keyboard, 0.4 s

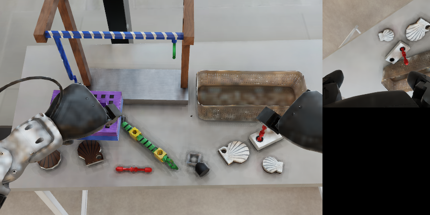R 228 561 302, 23 95 20, -83 8 56, 95, tips -29 42 124, -28 152 116, -53 60 56. L -149 578 333, -12 94 32, 89 -5 46, 61, tips 6 48 129, 7 119 134, 42 40 58. Camera 702, -2 83 55, 100 2 0

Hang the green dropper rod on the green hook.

L> d41 f22 w1 k7 q5 l4 x33 thumb -3 15 -1 index -4 -15 -2
